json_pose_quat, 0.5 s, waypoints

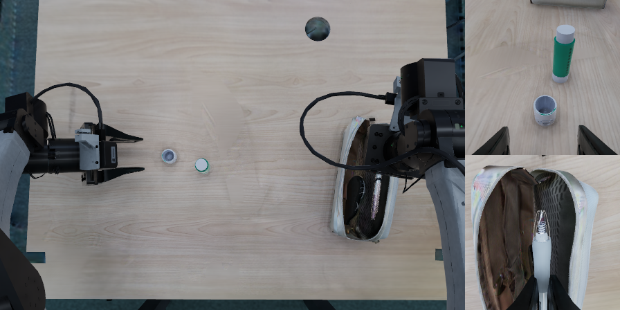R 367 -233 133, -1 0 -100, -17 -98 0, 10. L 380 180 67, 6 -90 -42, -100 -7 0, 49. Camera 300 3 860, 10 1 -100, 0 -100 -1
{"right": {"position": [0.367, -0.233, 0.133], "rotation": [0.001, 0.996, -0.087, -0.004], "gripper": 0.010}, "left": {"position": [0.380, 0.180, 0.067], "rotation": [0.366, 0.617, -0.576, 0.393], "gripper": 0.049}}

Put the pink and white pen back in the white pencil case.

{"right": {"position": [0.364, -0.217, 0.148], "rotation": [0.001, 0.996, -0.087, 0.013], "gripper": 0.004}, "left": {"rotation": [0.365, 0.617, -0.576, 0.393], "gripper": 0.050}}
